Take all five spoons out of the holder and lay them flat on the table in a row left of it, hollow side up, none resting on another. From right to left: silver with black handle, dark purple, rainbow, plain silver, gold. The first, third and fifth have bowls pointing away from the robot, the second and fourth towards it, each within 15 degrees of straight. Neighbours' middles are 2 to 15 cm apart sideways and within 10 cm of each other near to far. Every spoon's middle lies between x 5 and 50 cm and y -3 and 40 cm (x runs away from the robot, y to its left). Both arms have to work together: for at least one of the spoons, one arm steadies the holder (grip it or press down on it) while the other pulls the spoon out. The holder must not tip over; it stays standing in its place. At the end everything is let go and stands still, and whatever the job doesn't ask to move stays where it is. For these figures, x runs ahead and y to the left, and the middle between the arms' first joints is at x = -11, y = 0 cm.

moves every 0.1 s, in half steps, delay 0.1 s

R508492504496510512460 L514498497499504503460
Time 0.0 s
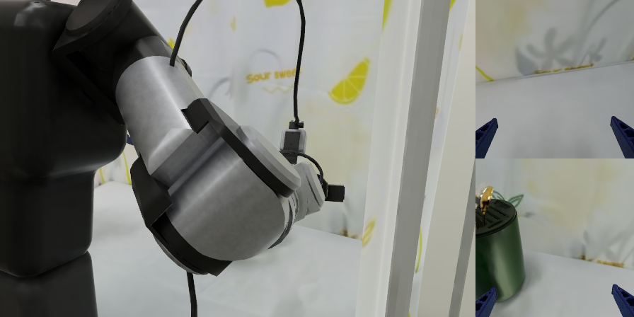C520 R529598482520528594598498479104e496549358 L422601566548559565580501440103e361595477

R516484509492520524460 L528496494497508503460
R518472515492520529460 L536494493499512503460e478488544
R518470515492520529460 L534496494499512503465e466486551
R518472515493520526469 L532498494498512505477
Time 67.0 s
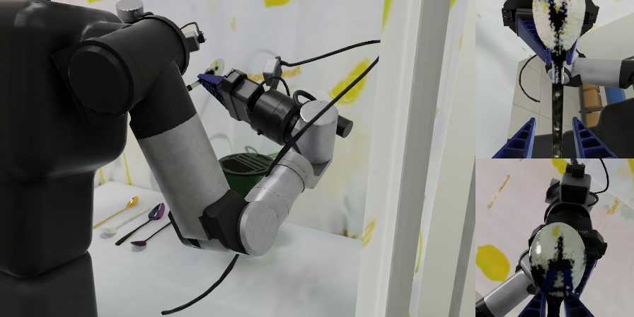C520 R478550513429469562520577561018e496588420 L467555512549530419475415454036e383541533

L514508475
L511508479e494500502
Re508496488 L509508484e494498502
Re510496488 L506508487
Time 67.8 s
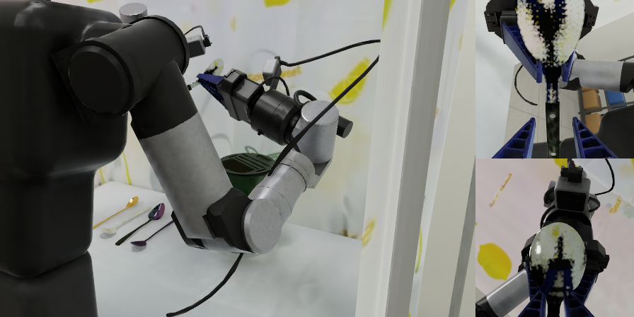C520 R478550513428469562520576561018e497588420 L471556506550530418475415454036e382542533

L504506492
L500504496
hold
hold
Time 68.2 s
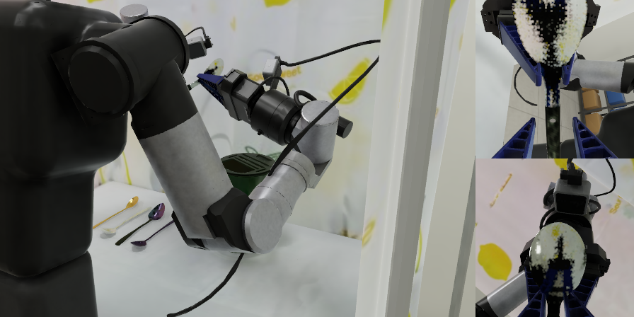C520 R478550513428469562520576561018e497588419 L471557505549530418475415454036e382543533

hold
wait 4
L502502499501500502464
L502504499500500500464
L502500499500500500478
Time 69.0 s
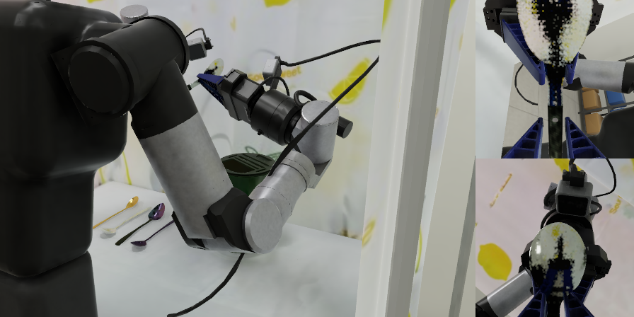C520 R478550513428469562520576561018e497588419 L471558504549530418475415454011e382543533

L503500501500500500490
L503500501500500500490
L503500501500500500490
hold
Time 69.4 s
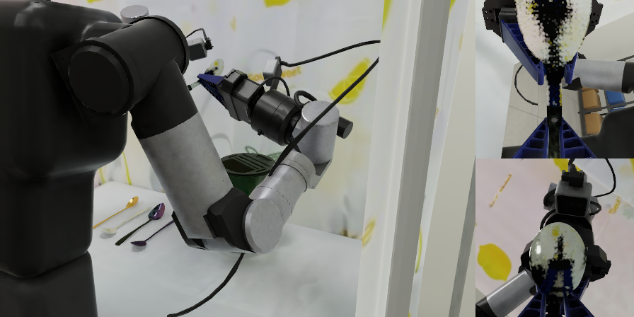C520 R478550513428469562520577561018e497588419 L471558505549530418475415454011e383543533

R501500497500500500519
R502502495500500500519
R520510480500500500516 L482504522503496503490
R537518469 L464506541505494509490
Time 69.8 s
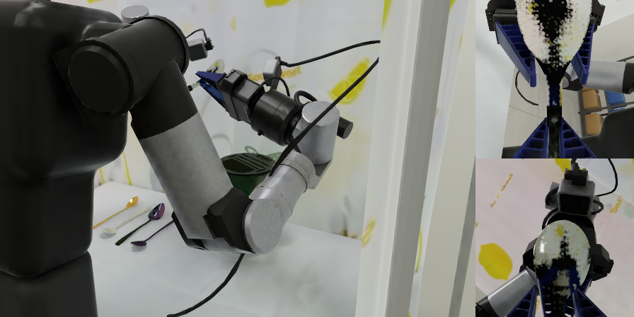C520 R479550511428468561519576562035e498587418 L471558506550531419476415453011e382542533

R547518461 L474532544508488516490
R545514455 L494556536512482521490
R533512468 L497544520508488516490
R529510464 L496546518509490518490
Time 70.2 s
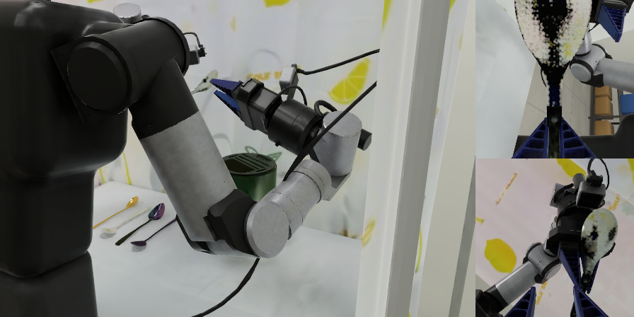C520 R488553502428468562519576562036e500586413 L468567514553544427494417445011e377541535

R534506449 L499560526513484523490
R530506461 L498544518510488515490
R516504486 L496542517510490515490
R506502498e508494486 L496560523510486522490
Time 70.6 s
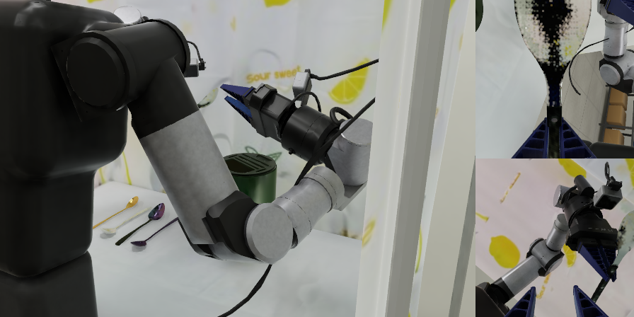C520 R491553496428469562519576562036e501585409 L467577519553555436509421439011e376540535

Re510492486 L497546516508488516490
R501506502 L497544516510488515490
R501504502 L495558521512484521490
L495546515509490518490e504510499
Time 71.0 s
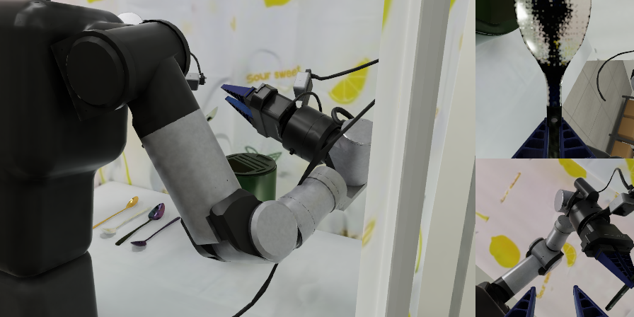C520 R492554496428469562520576561036e502584408 L467588523551567446527428435011e375540535

L496544512509490518490e506512498
L497556516510484520490
L493548511508490516490
L492548507508490516490
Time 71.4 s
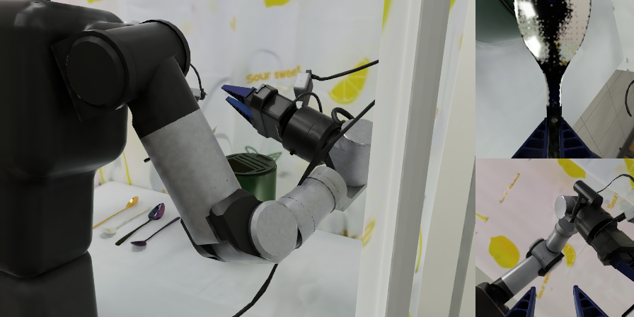C520 R492554496428469562520577561036e502584408 L466598527546577455541437434011e376541535

Re507494491 L495560515512484521490
Re508494488 L495548508510490515490
L494546507510490515490
L492558514512484521490
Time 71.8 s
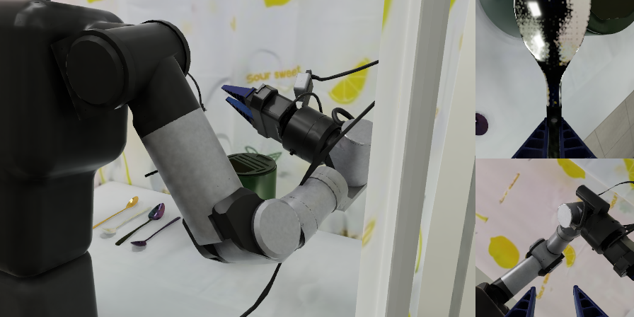C520 R492554496428469562520577561036e503584407 L465609530539586467556449434011e379542534

L493546505508490516490
L494546507508490516490
L490562512513484523490
L491550505509488518490
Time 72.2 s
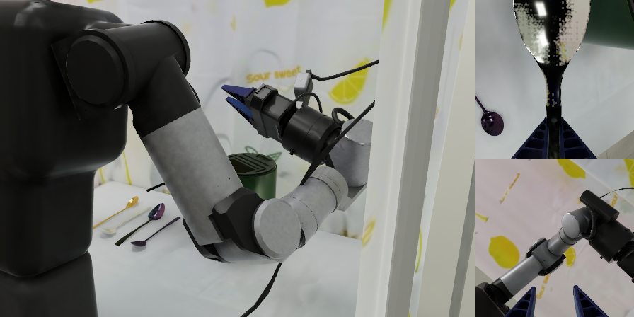C520 R492554496428469562520577561036e503584407 L463621532529593477569463437011e383543533

L492548507508488516490e524520489
L490560512512484521490e532526484
L489550500508488516490
L488552502509488518490
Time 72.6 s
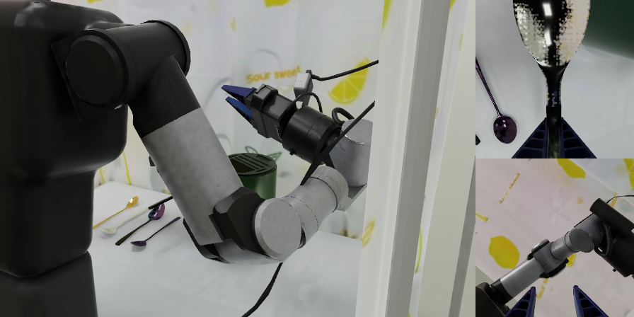C520 R492554496428469562520577561036e503584406 L462631534519597486578476442011e389546530

L485564506510484522490
L488550502509488518490
L488546507508488516490
L489548506509488518490
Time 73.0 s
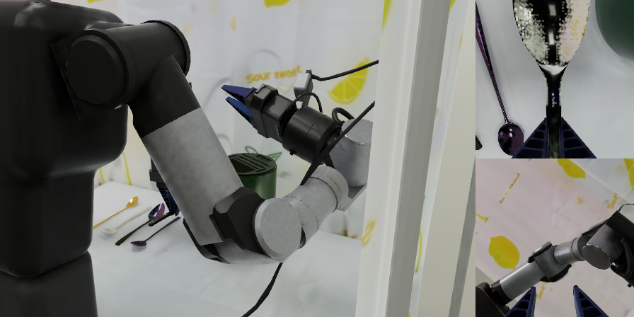C520 R492554496428469562520577561036e503584406 L460642535508600494585491448011e396550526

L486548503508488516490
Re505494492 L489530506506492511490
Re505494492 L495524504502496506490
L496526501
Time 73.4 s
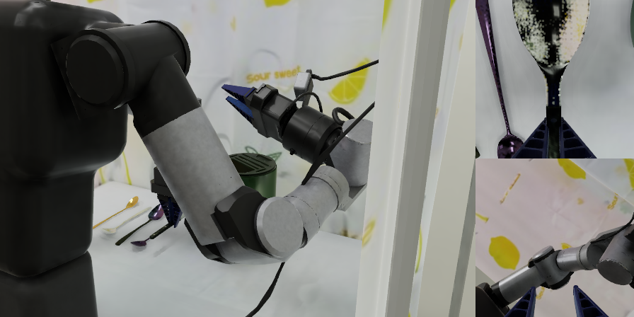C520 R492554496428469562520577561036e504583406 L458649535500600499588500453011e402553522

L496526500
L496520500
L497516499
L496514500
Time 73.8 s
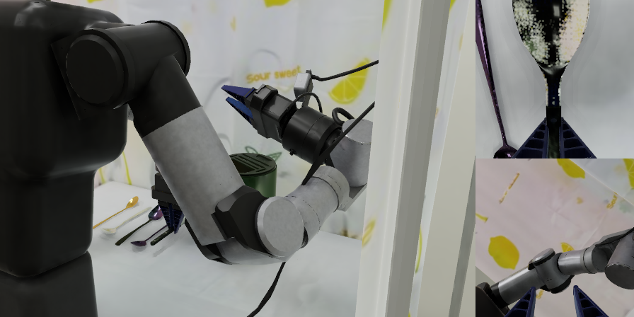C520 R492554496428469562520577561036e504583406 L458653535500600499588500453011e404555520

L496514500
L497514499
L497514499
L497510499
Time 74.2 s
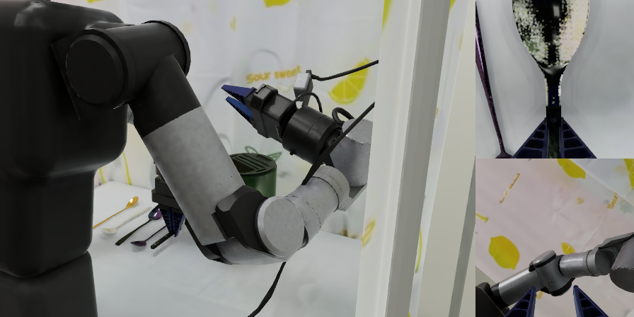C520 R492554496428469562520577561036e504583406 L458656535500600499588500453011e405556519

L496506500
L497502497
L497502497
hold
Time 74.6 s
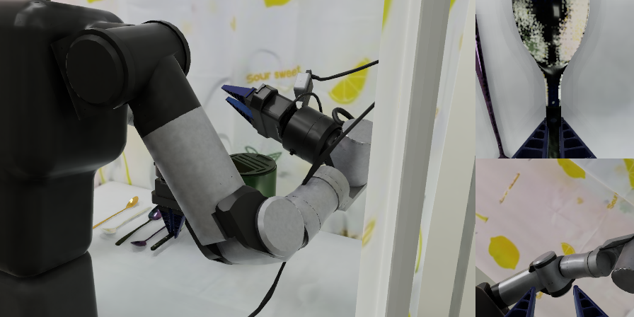C520 R492554496428469562520577561036e504583406 L458656535500600499588500453011e405556518

hold
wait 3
L500500500500500500526
L500500500500500500526
L500500500500500500519
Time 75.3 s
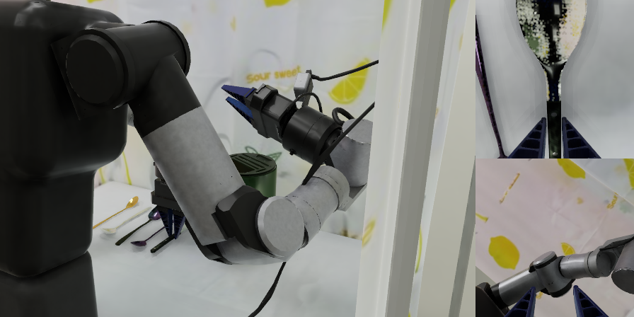C520 R492554496428469562520577561036e504583406 L458656535499600499588500453033e405557518

hold
hold
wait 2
L500488500
L500476500
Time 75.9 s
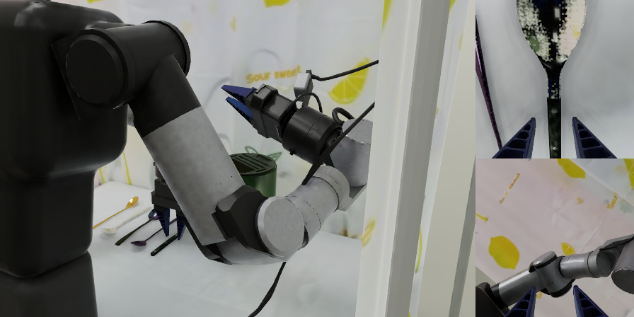C520 R492554496428469562520577561036e504583406 L457656535499600498589500454035e404555519

L503440501
L506412500
L511390500
L510382498
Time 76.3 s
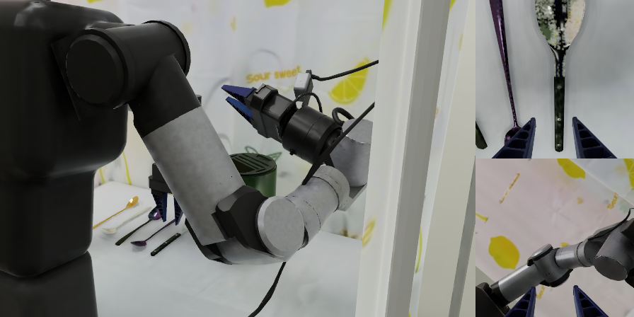C520 R492554496428469562520577561036e504583406 L457641535498600498589501454035e400549524

L508426499
L508474499e493496505
hold
L503500497
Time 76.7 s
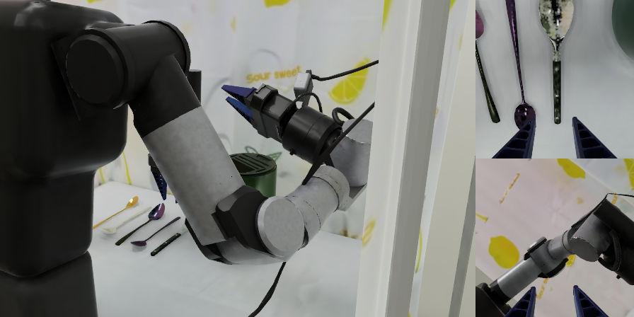C520 R492554496428469562520577561036e504583406 L457631535499600499588500453035e398544528

hold
hold
hold
hold
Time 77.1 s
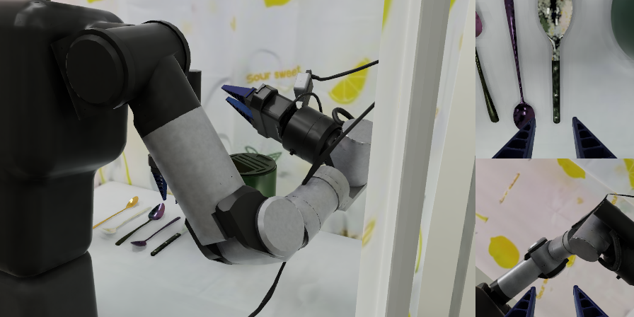C520 R492554496428469562520577561036e504583406 L457631535499600499588500453035e398544527

hold
hold
hold
hold
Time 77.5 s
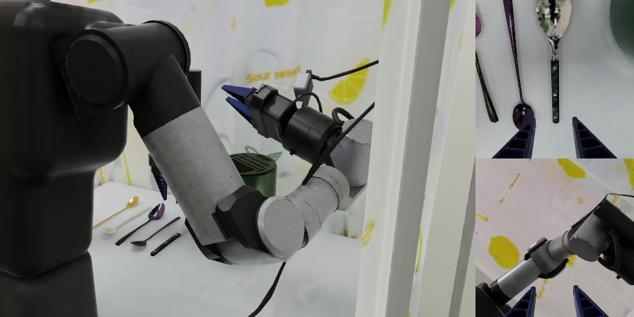C520 R492554496428469562520577561036e504583406 L458631535499600499588500453035e398544527

hold
hold
hold
hold
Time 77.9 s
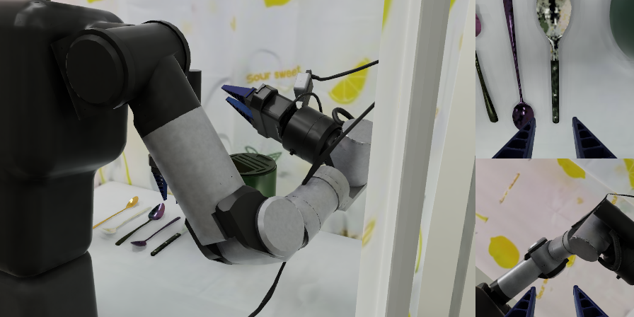C520 R492554496428469562520577561036e504583406 L458631535499600499588500453035e398544527

done
